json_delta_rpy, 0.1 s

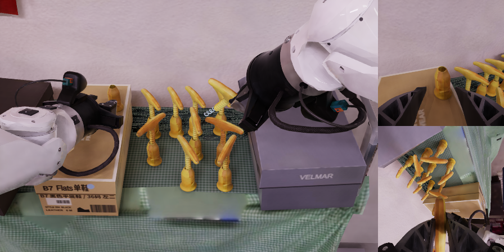R 515 -38 297, 46 45 -77, -85 47 -25, 13. L 671 198 148, 88 -23 -42, -26 -97 -1, 45. Camera 14 5 728, 71 3 -70, 3 -100 -2

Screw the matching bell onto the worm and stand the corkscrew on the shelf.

{"right": {"grip": 0.00}, "left": {"position": {"x": 8.6, "y": -2.6, "z": -4.0}}}
